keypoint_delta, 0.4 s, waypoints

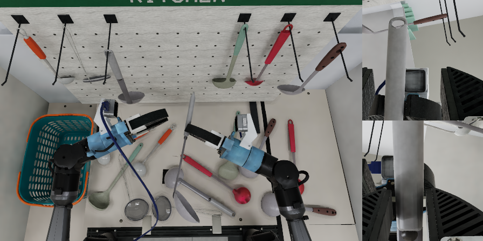R 31 580 171, -90 -1 44, 7 98 18, 24. L -41 554 198, 90 -4 43, 4 -98 -18, 46. Camera 1021, 1 95 32, 100 -1 0

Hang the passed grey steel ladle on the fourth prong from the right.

R492491501502511502496465494 L498506506500489495505498495
